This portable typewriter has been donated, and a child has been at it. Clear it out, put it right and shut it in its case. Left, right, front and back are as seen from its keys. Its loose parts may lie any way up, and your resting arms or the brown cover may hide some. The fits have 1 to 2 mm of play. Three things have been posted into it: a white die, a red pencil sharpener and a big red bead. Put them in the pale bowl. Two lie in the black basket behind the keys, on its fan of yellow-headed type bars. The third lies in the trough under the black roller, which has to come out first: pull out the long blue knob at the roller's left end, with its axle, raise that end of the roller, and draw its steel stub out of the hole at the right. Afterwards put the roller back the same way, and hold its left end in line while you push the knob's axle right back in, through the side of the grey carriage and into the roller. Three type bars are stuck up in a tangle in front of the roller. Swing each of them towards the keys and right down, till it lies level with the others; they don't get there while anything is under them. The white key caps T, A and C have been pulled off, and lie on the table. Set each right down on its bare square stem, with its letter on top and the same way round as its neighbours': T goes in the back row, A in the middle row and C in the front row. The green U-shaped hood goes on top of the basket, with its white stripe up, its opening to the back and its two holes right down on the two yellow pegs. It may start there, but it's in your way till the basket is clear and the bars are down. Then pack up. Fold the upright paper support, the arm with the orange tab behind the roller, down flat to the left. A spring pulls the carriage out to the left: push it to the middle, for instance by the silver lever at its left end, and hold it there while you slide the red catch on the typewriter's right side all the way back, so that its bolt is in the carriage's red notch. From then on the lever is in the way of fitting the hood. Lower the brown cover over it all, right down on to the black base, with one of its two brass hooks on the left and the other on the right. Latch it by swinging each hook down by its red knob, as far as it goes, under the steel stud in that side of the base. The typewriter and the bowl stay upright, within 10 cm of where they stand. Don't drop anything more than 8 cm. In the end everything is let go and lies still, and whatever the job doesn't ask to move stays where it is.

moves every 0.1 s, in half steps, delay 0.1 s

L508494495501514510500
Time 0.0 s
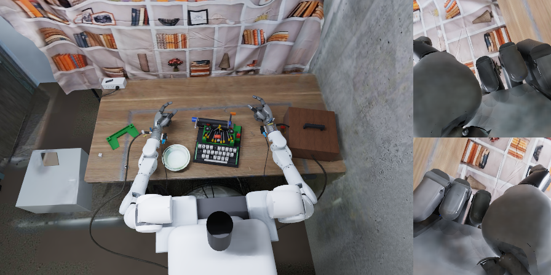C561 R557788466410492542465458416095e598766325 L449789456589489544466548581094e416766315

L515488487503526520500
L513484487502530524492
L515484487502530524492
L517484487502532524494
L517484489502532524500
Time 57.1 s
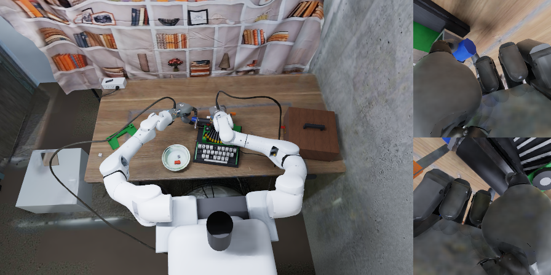C561 R505804446509600498486499401026e581744366 L474806450526596497514499599023e401736343

L468502506
L466502506
L462502505
L460502505
R498498500502500502500e503512490 L469530508
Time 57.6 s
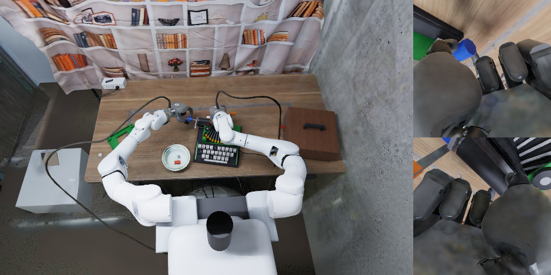C561 R505804446509600498486499401026e581744365 L466807451526597496514500599023e401736343

R498496500502500504500e505514488 L483556509500500502500
R500498498 L492556503
R500492500499500508500 L498560500
R500490500501498512500 L500568504
R502490500501498510500 L502556498
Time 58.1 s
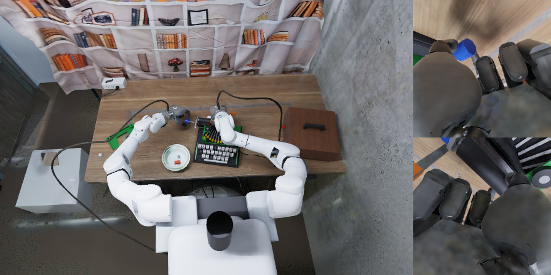C561 R505803447504600499486499401026e583746363 L463819453525597497514499599023e406738346

R502490498501500512500 L498542496
R502486500503500518500 L498534500
R502484500503500518500 L500528498
R500486500503500516500 L500516498
R492488501501500510500 L500506500500500500519
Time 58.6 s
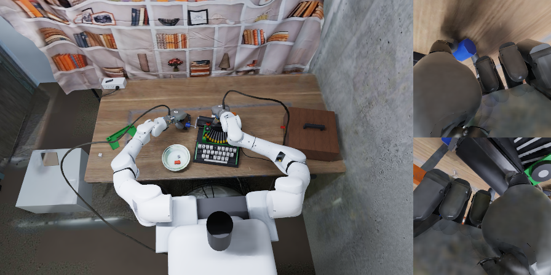C561 R505801446491600500487499401026e588749359 L463827453525597497514500599023e411741348

R486492503 L502502500500500500519
R484482503 L502502498500500500510
R488472503
R494456504 L502470498500502502500
R494444500 L502442498502506502500
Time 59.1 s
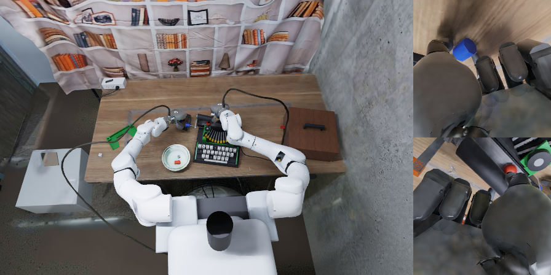C561 R502796446489599499486498401026e589748359 L463826452524597496515501599036e410740349

R522446496 L506428500506518504500
R549454489 L510434499507528509500
R565470484 L508450499507526509500
R563480480 L502462498505522508500
R568488479 L502468496505522508500
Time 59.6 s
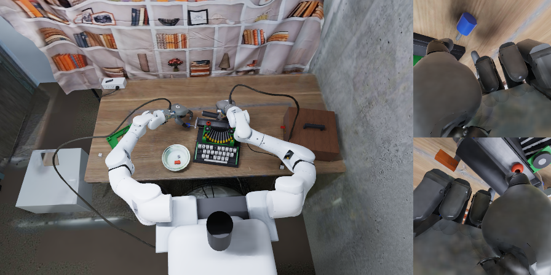C561 R514787444490599500486498401026e598743358 L465813451517598496534498594036e407734351

R543490485 L504476500504514504500
R543486487 L504476500504514504500
R553486482 L502476496503520508500
R573486483 L506468498505522508500
R545488489 L504474502504514504500
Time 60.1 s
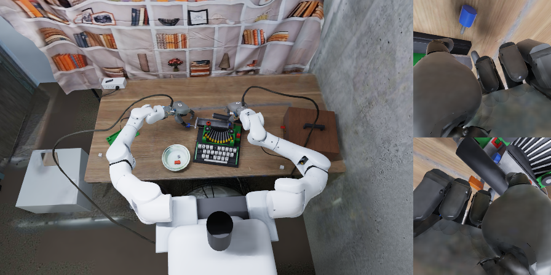C561 R529785439489599499487498401026e610740349 L466807450511599497549497587036e410729355

R545488489 L504476500504514504500
R555488482 L502474496504520506500
R573486483 L506466496506522506500
R545486489 L504476502504512504500
R545486489 L504478500504514504500
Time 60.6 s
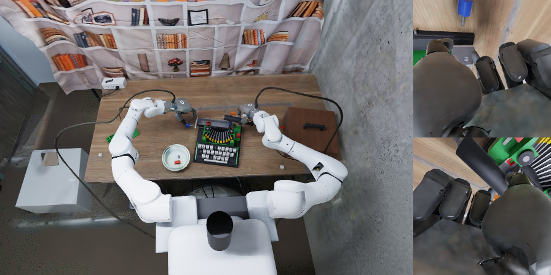C561 R542784436489599500486498401026e621734338 L467801449506600499562497579036e413723361

R555486482 L504476494506520506500
R573484483 L506466496506522506500
R547486491e523478459 L504476500504514504500
R547488491e519480457 L506478500504514506500
R557490482 L504480494505518508500
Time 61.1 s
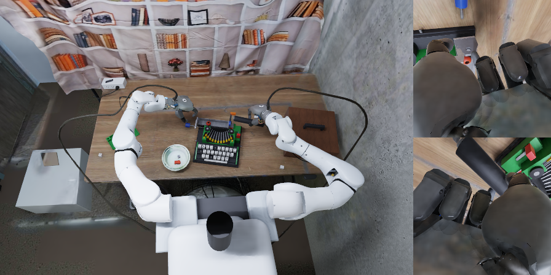C561 R554782431488599499487498401026e628725328 L468796447500600502574498568036e418718365

R579486485 L510470495506522506500
R551486493 L506478498504514504500
R520492499e501518480 L510478497506520504500
Re495548486 L509478487507530509500
L523478480509534509500
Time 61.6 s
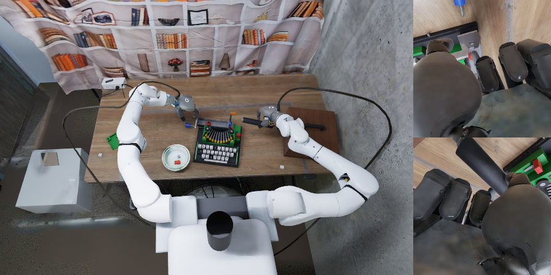C561 R564781429489599499487498401026e632718321 L470791444496600508586500551036e423712369

R502494504 L525486480514536507500
R502496502e494534494 L524496474514536505500
Re493546491 L526496472514536505500
L526496472514536503500e490476499
L528494470512538501500e492474499
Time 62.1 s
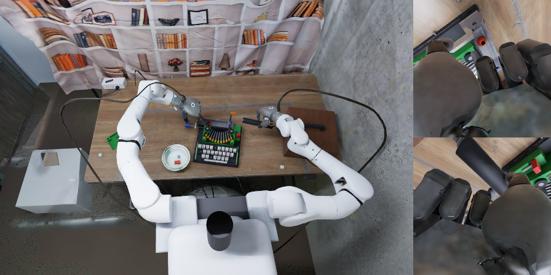C561 R564780429489599500487498401026e631725319 L477789439497598521598499522036e423707369

Re488544493 L516496471512534505500
Re485554491 L518492475510528503500
L519488479510524501500
L511494489506512500500
L509496491504510500500
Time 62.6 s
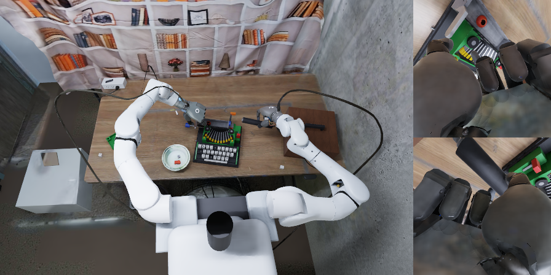C561 R564780429489599500487499401026e629730318 L481788433500596530600500500036e421703369

Re486542493 L507496490504512500500
Re484544493 L511494489504514498500
L511494491506514498500
L509494491506512500500
L507494490504510500500
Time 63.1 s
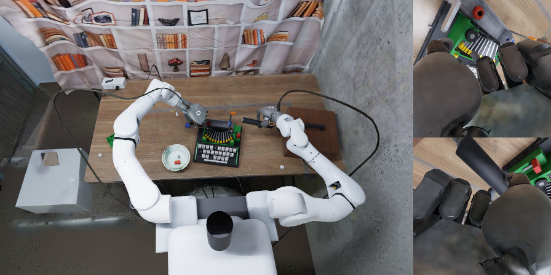C561 R564780429489599500487499401026e628734317 L483787431503594533599500489036e420702369

L504496494
Re492518497
Re494514498
hold
hold
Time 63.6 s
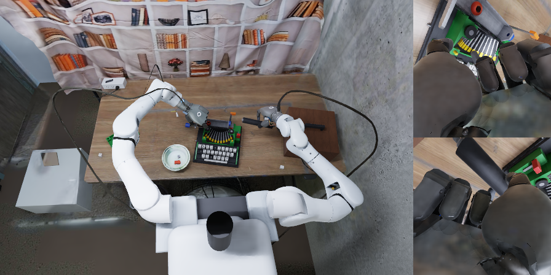C561 R565780429489599500487499401026e627736317 L484786430504594534599500486036e420702369

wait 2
L514514523506492498500
L531528544514486499500
L539534549514484499500
L539538543514486497500
L537542545514484497500
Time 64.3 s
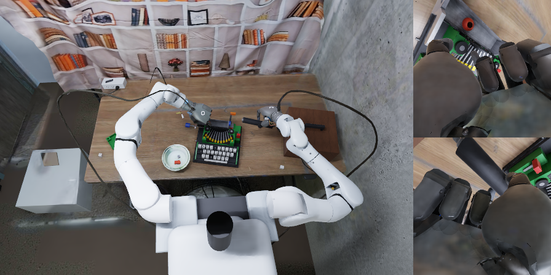C561 R565780429489599500487499401026e627736317 L490792440500590544600501497036e422706369

L535548541512484499500
L528534524508492499500
L519542517506492498500
L515558521508490499500
L513550509504492500500
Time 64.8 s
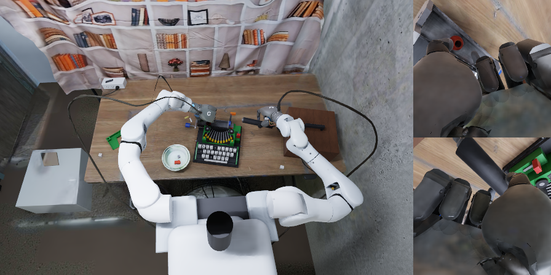C561 R565780429489599500487499401026e627736317 L495803448496585553600500507036e425714369

L506538498
L504532500
L502526500
L500518496
L500508498500500500478
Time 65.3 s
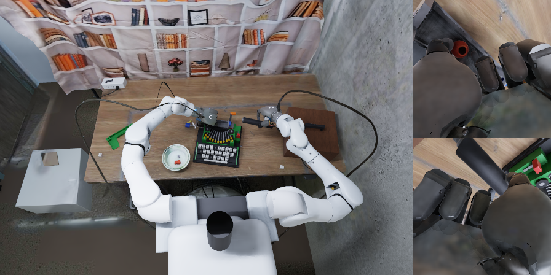C561 R565780429489599500487499401026e627736317 L496810449495585553600500509036e427718369

L500508496500500500478
L500506496500500500493
L500504496
L500504496
L500504496
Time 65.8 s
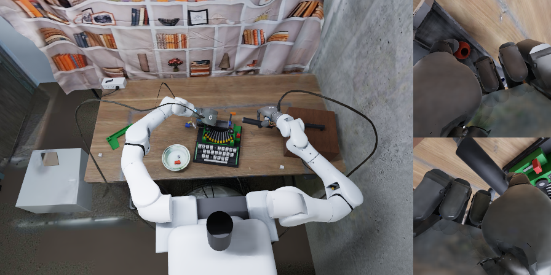C561 R565780429489599500487499401026e627736317 L496810449495584553600500509022e426718368

L500492498
L500480498
L500460500
L502442504
L503432508
L504430506
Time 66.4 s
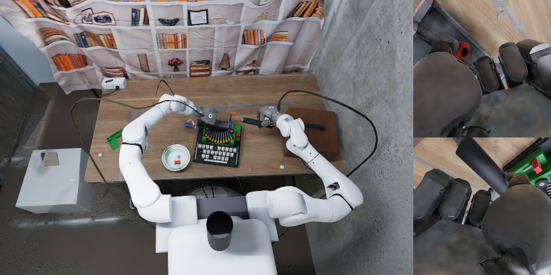C561 R565780429489599500487499401026e627736317 L496802447495585552600501509022e424715368

L502454506
L502478506
L500494504
L500496502
L500496502
L500496502
L502496502
L502496502
hold
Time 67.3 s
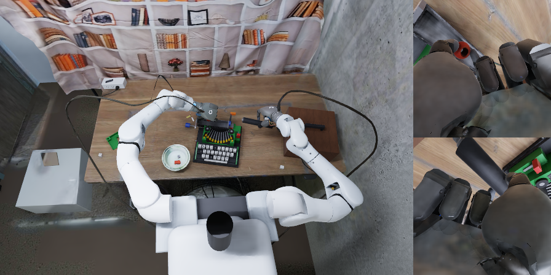C561 R565780429489599500487499401026e627736318 L496796448495585553600500509022e422711368

hold
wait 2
R471504508 L481488483494496500500
R443508516 L464476463490490501500
R421512515 L453468459490488503500
R439510508 L472476470494494502500
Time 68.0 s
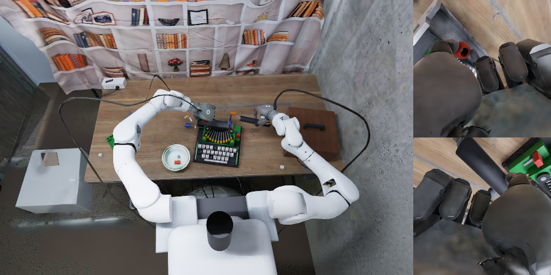C561 R557781432490599501486499401026e624739324 L490793442491588547599502515022e416710366

R439510508 L472478470494494502500
R435510516 L463476459490490501500
R421514515 L453474455490488503500
R445512508 L468482472494492502500
R447512508 L470488468494492502500
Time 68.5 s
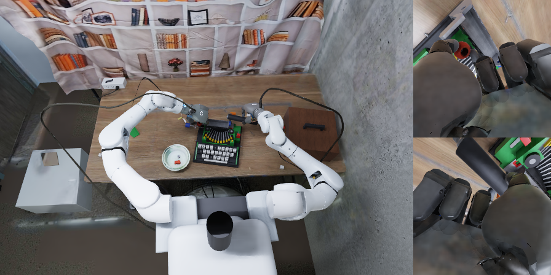C561 R542782436489599501487499401026e615745335 L481788434486591540597505523022e406707359

R441514516500500500500 L461492457490490501500
R423516515 L449492452488488501500
R447514506 L466496468492492501500
R449512509 L466500466492492501500
R443512516 L459502453488488499500
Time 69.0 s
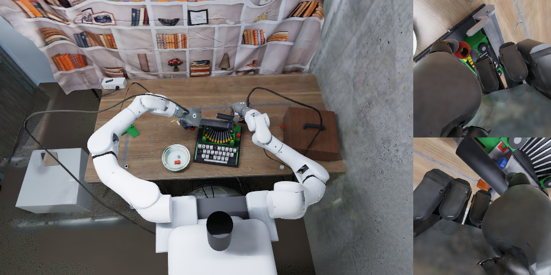C561 R529784440489599501486500401026e605750344 L473785424483594530595507531022e398706353

R425514515500498502500 L445504450488486501500
R449514509 L462504465492492501500
R453514511 L468514466492492499500
R443512518 L465524459490488499500
R427514517 L455534455488486501500
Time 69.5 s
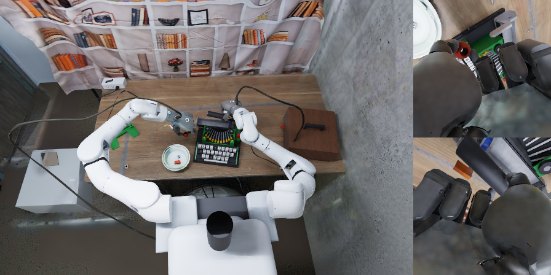C561 R513786444488599502487500401026e595753351 L462787415480596521591510540022e392705345

R453512509 L472524466490492499500
R470520506e479496517 L472532468490490499500
R471526508e479498513 L468546464488488499500
R464530506 L459558457486486499500
R478538502 L463560455486486497500e486526467
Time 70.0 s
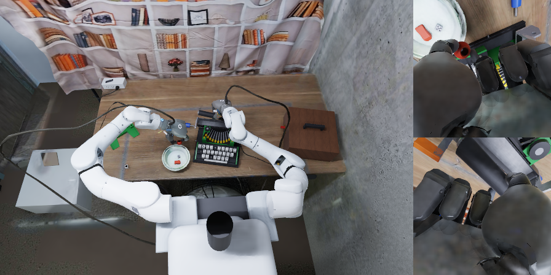C561 R503790447488599502487500401026e586754355 L454796406480597510587513548022e388708338

R494542502 L463560457486484497500e488528469
R500546496 L465560459486486499500
R497540492 L472564470490488499500
R498532494 L478572476492490499500
R498520496 L485556479494494500500
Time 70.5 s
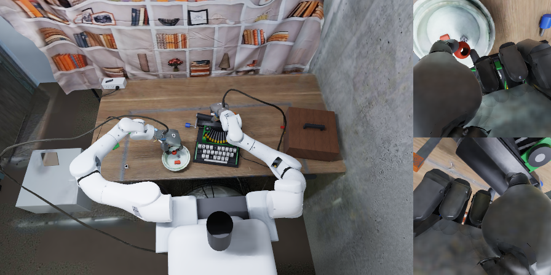C561 R502798448488599502487500401026e584756354 L446810399481598499581517556022e386713333

R500512494 L493548487
R502506494 L500548496
R508506495 L500540496
R512506497 L500522494
R514504497 L500508496500500500516
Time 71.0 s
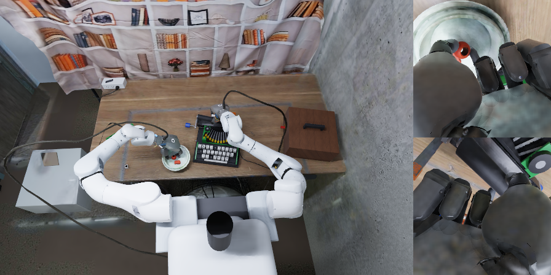C561 R504800447488599501487500401026e585756353 L446819398481598498581517556022e387716333

R514504495 L500506498500500500516
R512502499 L500504496498500500508
R508502501 L498504496
R504502500 L500474498
R504502500 L502442502500498498500
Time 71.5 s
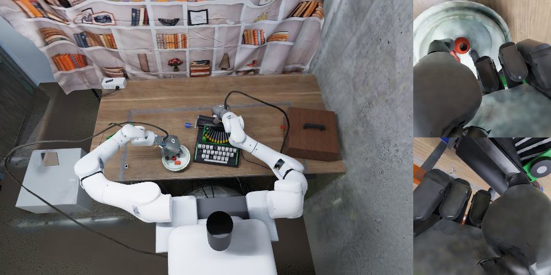C561 R505800446488599501488500401026e586756352 L446818397481598496581518556032e387716333

R504502500 L501436508
R504502500 L506456532500490496500
L515472551497482492500
L517490569497476490500
L515502575497472490500
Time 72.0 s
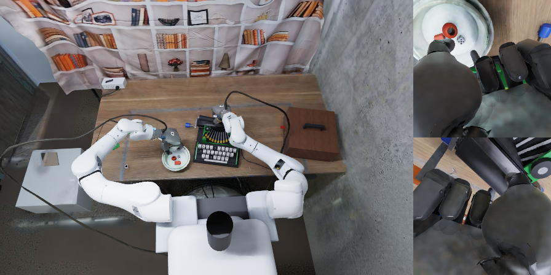C561 R505800446488599501487500401026e587757352 L449808405488599493575514565032e387714335

L510508555496480494500
L509512551497480492505
L516510559497474488505e519528519
L511510549499480492500e515524513
L513510549499480492500
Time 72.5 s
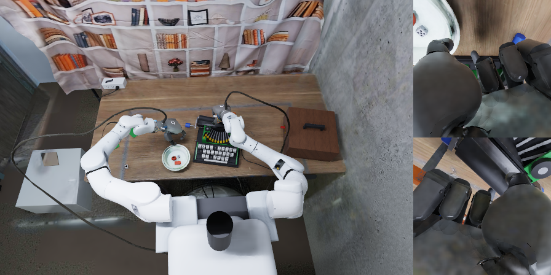C561 R505800446488599501487500401026e587757352 L453810419498599489562510578036e392718341

L518508561497474488500
L513508549499480492500
L511510549501480492500
L518508561499474488500
L515508549499480490500
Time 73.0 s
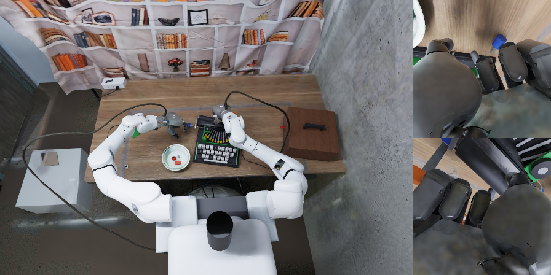C561 R505800446488599501487500401026e587757352 L457811433510599489545506589036e396723345

L513508549501482490500
L514508555501478490500
L514508553501480490500
L508506529500490494500
L504506524502490496500
